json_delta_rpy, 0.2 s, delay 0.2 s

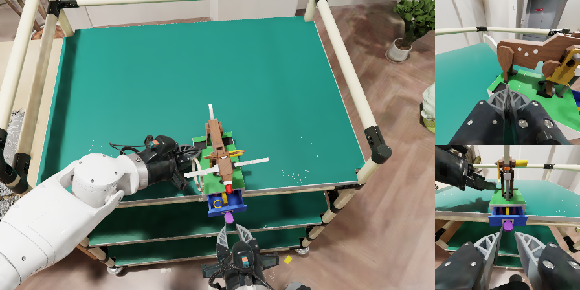R 396 -46 31, 88 8 -47, 9 -100 0, 29. L 575 19 50, 47 -75 -46, -85 -53 0, 0. Camera 179 6 746, 51 -5 -86, -9 -100 1

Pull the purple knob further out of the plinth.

{"right": {"position": {"x": 3.2, "y": 0.4, "z": -0.1}, "grip": 0.35}, "left": {"position": {"x": 0.0, "y": -0.6, "z": 0.0}}}
